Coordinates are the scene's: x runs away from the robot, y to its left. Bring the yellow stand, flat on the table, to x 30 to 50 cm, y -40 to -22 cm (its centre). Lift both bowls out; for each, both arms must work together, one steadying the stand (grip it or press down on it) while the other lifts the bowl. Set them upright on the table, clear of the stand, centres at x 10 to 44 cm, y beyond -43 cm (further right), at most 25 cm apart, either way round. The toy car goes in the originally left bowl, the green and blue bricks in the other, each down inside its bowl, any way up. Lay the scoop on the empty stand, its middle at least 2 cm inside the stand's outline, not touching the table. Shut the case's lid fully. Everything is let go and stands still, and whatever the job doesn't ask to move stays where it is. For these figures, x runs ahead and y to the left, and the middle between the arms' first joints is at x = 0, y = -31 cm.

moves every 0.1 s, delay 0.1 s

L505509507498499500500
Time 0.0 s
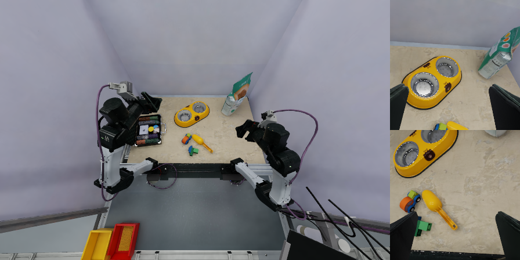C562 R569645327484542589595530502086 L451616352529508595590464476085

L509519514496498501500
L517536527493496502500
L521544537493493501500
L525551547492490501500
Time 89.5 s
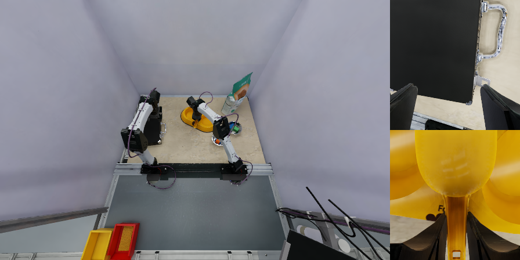C562 R508730394510595530597498475020 L423700375471592528596526514066

R506494507
R506494507502501500540
R506494507502501500540
R506495507502501500540
R505495506502501500518
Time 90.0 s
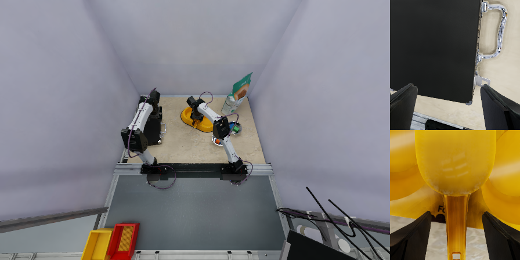C562 R508730395510595530597498475058 L423700375471592528596526514066

R505494506502501500514
R505494505502501500509
R504493506
R504494506
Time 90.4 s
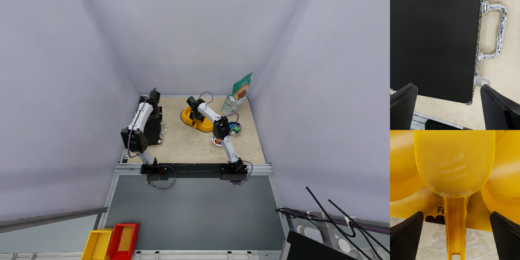C562 R508731395510595530597498475074 L423700375471592528596526514066

R504493506
R504493506
R504493506
R504481506504501500500
R504470506506501499500
R504452503511501498500
R502434500516501496500
R505424492520498496500
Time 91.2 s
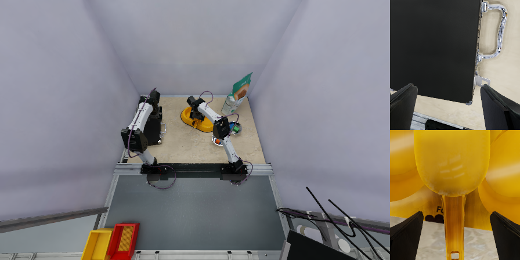C562 R509728395511594532597497474074 L423700375471592528596526514066

R506418484523495497500
R517424473522488498500
R526434469520482499500
R531445470519477499500
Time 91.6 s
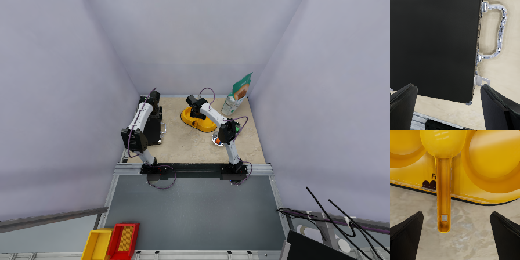C562 R512710387512588546598498480074 L423700375471592528596526514066

R529449473518474500500
R523456480517475500500
R517461484515477500500
R508471491511481501500
